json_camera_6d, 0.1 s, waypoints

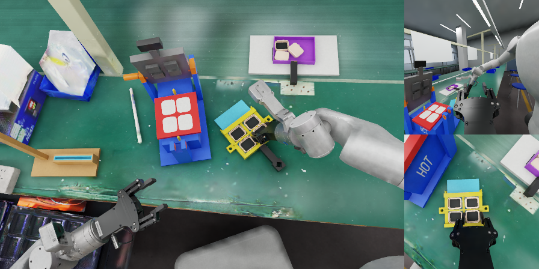R 175 -13 868, -21 -6 98, 79 -60 14, 44. L -96 121 586, 82 -55 -17, 46 81 -36, 49. Camera 857, -12 -35 -93
{"right": {"position": [0.175, -0.013, 0.868], "rotation": [-0.575, -0.800, -0.171, 0.790, -0.597, 0.136], "gripper": 0.044}, "left": {"position": [-0.096, 0.121, 0.586], "rotation": [-0.337, -0.220, -0.915, 0.462, 0.809, -0.365], "gripper": 0.049}}

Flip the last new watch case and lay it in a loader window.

{"right": {"position": [0.176, -0.013, 0.869], "rotation": [-0.573, -0.803, -0.165, 0.794, -0.593, 0.134], "gripper": 0.051}, "left": {"position": [-0.096, 0.121, 0.586], "rotation": [-0.333, -0.216, -0.918, 0.464, 0.810, -0.359], "gripper": 0.050}}
